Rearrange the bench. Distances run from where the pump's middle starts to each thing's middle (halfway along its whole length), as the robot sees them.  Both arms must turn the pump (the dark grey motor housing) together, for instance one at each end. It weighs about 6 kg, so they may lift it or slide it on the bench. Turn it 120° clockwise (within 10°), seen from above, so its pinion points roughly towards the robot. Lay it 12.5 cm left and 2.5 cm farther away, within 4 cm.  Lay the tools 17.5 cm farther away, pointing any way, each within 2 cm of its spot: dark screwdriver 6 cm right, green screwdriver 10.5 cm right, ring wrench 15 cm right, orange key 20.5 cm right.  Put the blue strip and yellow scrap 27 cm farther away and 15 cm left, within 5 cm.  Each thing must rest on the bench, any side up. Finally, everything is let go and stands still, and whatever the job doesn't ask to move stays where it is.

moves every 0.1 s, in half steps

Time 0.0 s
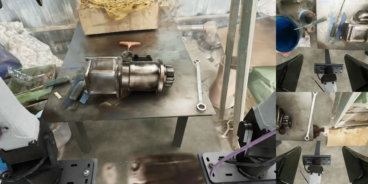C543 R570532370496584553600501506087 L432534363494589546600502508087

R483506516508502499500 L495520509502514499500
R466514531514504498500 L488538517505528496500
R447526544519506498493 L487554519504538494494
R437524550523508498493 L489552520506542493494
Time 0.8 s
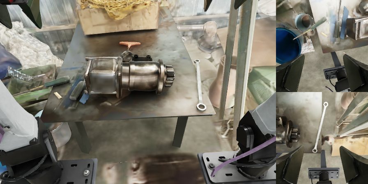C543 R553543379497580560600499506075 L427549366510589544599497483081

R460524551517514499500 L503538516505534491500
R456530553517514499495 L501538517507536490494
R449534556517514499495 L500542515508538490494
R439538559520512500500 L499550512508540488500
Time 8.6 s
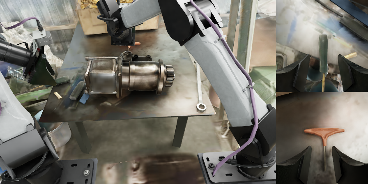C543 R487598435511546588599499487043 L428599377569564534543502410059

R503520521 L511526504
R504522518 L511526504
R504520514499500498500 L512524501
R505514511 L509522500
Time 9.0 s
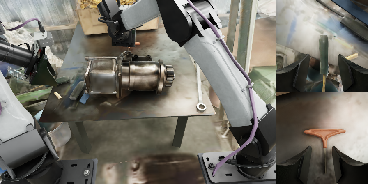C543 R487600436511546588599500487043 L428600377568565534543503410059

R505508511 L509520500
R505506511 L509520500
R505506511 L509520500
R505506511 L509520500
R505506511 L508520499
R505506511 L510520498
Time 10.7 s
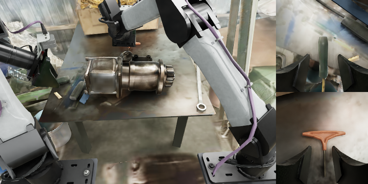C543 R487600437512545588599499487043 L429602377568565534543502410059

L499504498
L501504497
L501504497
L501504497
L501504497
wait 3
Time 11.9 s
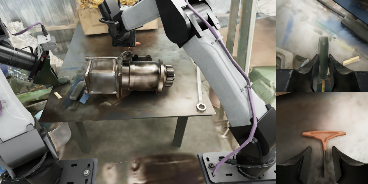C543 R487601437511545588599499487043 L429603377568565534543502410020

R504520494 L498508501500500500480
R506526493 L498506501500500500481
R507534490 L498502501500500500481
R508534490497500499460 L498502501500500500481
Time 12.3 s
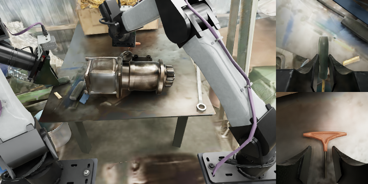C543 R487601437511545589599500487034 L429603377568565534543502410020

R508530490497500497460
R507524490497500499476
R507522490497500499492
R507522490497500499492
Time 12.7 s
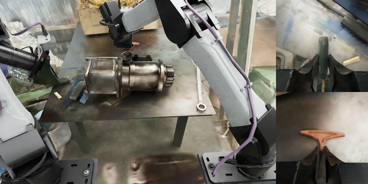C543 R487602437511545589599500488010 L429603377568565534543502410020

R507522490497500499492
R507522490
R507522490
R507514490
R506506493
R506476493
R506448493
R506440493
R532430492500494500492
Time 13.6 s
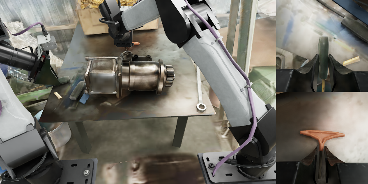C543 R487601437511547588599498488010 L430603377569564534543502410020

R558420491504488505492
R567414492508486507492
R574416493510484508492
R566422494516482510492
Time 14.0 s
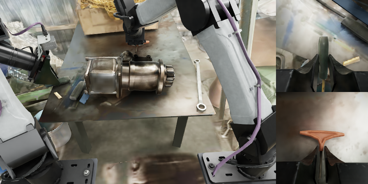C543 R500598435508550586600497493009 L430603377569564534543501410020

R565434484515478509492
R537438490515480509492
R539434493518480510492
R543430494518478511492
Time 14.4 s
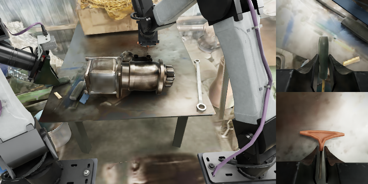C543 R511599432501551586600497501009 L430603377569564534543501410020

R561434483518476510492
R543432494518482510492
R541430494519480509492
R542434490519476509492
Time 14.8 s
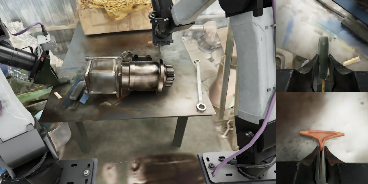C543 R523598430495551586600499507009 L430603377569564534543501410020

R557442476519474507492
R543440487519480507492
R534454493519482507492
R517468494519480507492
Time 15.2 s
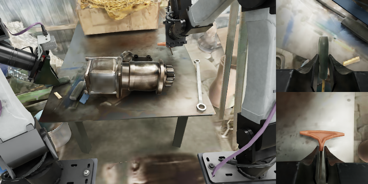C543 R533598427489550586599499513009 L430603377569564534543501410020

R516482486516480506492
R515480489515484504492
R506474499517490503492
R494476501515492504492
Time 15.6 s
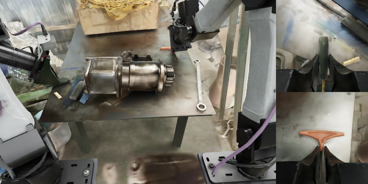C543 R537601426485549586598500518009 L430603377569564534543501410020

R488482497512494503492
R487490495511494504492
R489498494508496503492
R488506492505496502492
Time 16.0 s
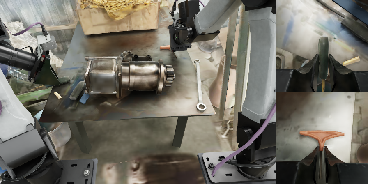C543 R536601426484547587598499519009 L430603377569564534543501410020

R490508492503496503492
R489504490
R489496490
R489494490
R489494490
R489496490
R489496490
R489496490
R489494490
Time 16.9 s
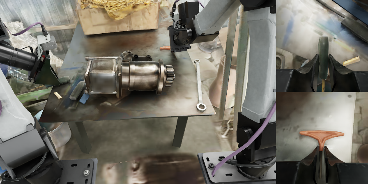C543 R536602426484547587598500519009 L430603377569564534543501410020

R489494490
R491494491
R491496491
R491496491
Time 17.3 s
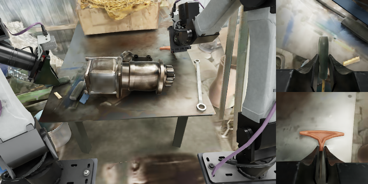C543 R536602426483546587598500519009 L430603377569564534543501410020

R494494492
R495494494
R495494494
R494494492
R495494494
R494494492
R494494492
R494494492
R495494494
R495494494
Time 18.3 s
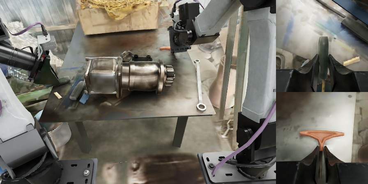C543 R536602426483546587598500519009 L430603377569564534543501410020

R497494493
R497494493
R498498495 L501472497
R498502496 L500442496
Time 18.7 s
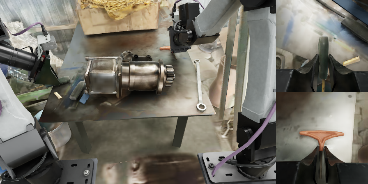C543 R536602426483546587598500519009 L429603377569564534543501410020

R497502497 L502436495
R496502495500498500514 L510412498495496502490
R496500495500498500513 L518392496492490506490
R497500497500498500511 L522382499493488508490
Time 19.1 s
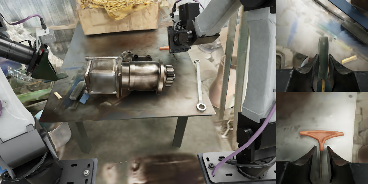C543 R536602426483546587598500520021 L429597378567567533545499410020

L526380519495476513490
R497500497 L526390534494464516490
R497500497 L521418528495468513490
R498496496 L525422537497460512490
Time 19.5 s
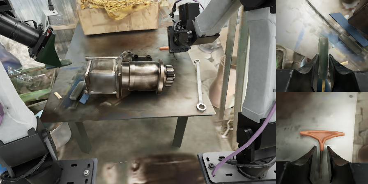C543 R536602426482546587598500520021 L434588382561572534552497415020

R498492496 L534424542495452513490
R501468497 L547418551498446514490
R500446496 L560414559501446513490
R501436497 L544422553505450511490
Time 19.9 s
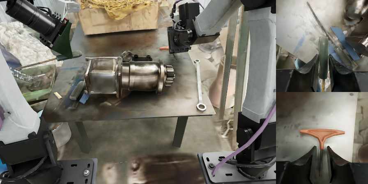C543 R536601425482547586598500520021 L444583387549579538568493427020

R498408501 L539436557506448508490
R498390505 L542442564507446510490
R497390508 L540442563509452509490
R504424480496504500500 L551438569512452508490
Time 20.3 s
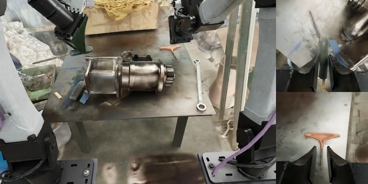C543 R536590425482546587598500520021 L453581392537584540581492442020

R511464451484508499500 L550442572514448507490
R517496435477510497500 L546450567514450507490
R519508417471514498506 L551456565511450506490
R523512402468516497506 L550454561511448506490
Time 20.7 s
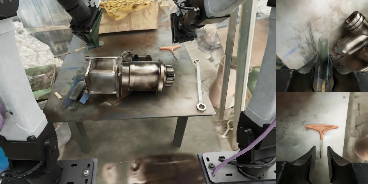C543 R538589418484554583598501518025 L463580398526586544591495458020

R523506402468518497500 L547450560513450505490
R525500401470520496505 L549450555514450507490
R527500400468522497500 L549452550512448508490
R527506400468522497500 L546456543510450507490
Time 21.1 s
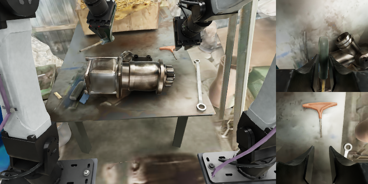C543 R540589407488563577599502513031 L472578404515587547596498473020

R529508395467524495500 L548458542511450506490
R531510389466524493500 L545456546514448507490
R530510392468522493500 L543454546518450505490
R534508390467524491508 L541454547520450506490
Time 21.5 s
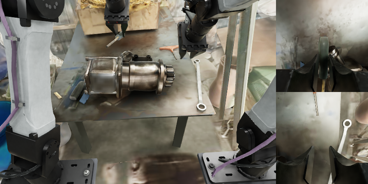C543 R543590393495574567600503504032 L483577410502587550600502494020

R535508388467526491508 L539458546522450505490
R534508392467524491505 L533458544522452505490
R537510389466526489500 L532466547524450504490
R537510384466526487500 L530472548526448504490
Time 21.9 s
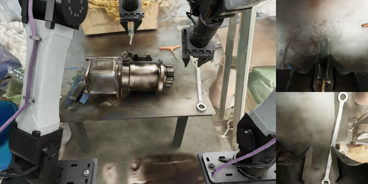C543 R546591381502582558600501495038 L492577416490584554599504512020

R534508397470524487500 L519472542526454504490
R531506409475522487505 L515484544529452502490
R530502421477520488505 L513492549536448501490
R523502444485516491500 L509506558541444499490
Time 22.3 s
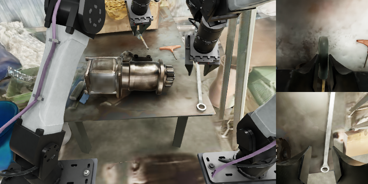C543 R548592372508587549599498488043 L497583421477579556595505532020

R517498464490512493500 L504520562548444498490
R514496474495508494500 L499502555542456496490
R513496476495508494500 L498502563546456495490
R513496476495506494500 L499510566548456494490
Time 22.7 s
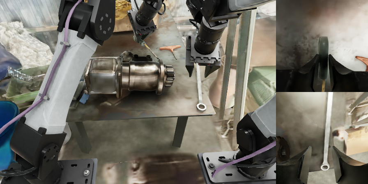C543 R548592371508587548599498486043 L497592425465573559587501550020

R513496476495506494500 L503506560546462495490
R514496478494506492500 L499508542532472499490
R514496478494506492500 L495494527522480501490
R514496478494506492500 L489490518514484502490
